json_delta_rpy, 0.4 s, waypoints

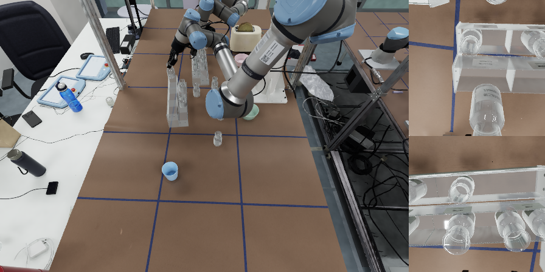R 491 -153 201, 34 0 -94, -1 100 -1, 52. L 608 63 243, 50 5 -87, -10 99 0, 40. Camera 367 1110 1000, 2 -58 -82, -100 -3 -1

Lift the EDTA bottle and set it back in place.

{"right": {"position": {"x": -26.7, "y": -48.7, "z": 2.0}, "rotation": {"roll": 0.5, "pitch": 0.1, "yaw": 4.4}}, "left": {"position": {"x": 0.0, "y": 0.0, "z": -50.0}, "rotation": {"roll": -0.4, "pitch": -0.1, "yaw": 0.2}, "grip": 0.00}}
